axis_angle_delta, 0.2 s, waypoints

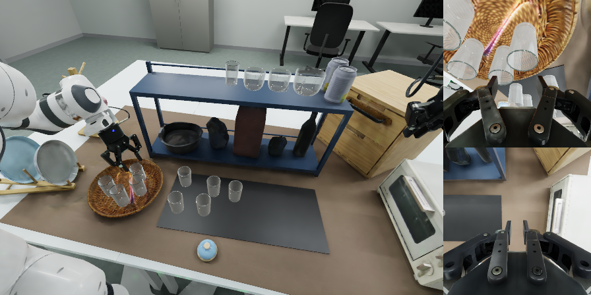R 438 -373 404, 26 2 -97, 5 -100 0, 22. L 410 450 124, -19 -47 -86, 93 -36 -1, 62. Camera -36 26 700, 72 13 -68, 19 -98 2

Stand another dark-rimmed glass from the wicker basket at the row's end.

right position: 0.0 0.0 0.0; rotation: 0.45 -0.08 -0.89 0.1; gripper: 2.2
left position: 1.1 0.5 0.2; rotation: -0.08 -0.74 0.67 0.9; gripper: 6.2
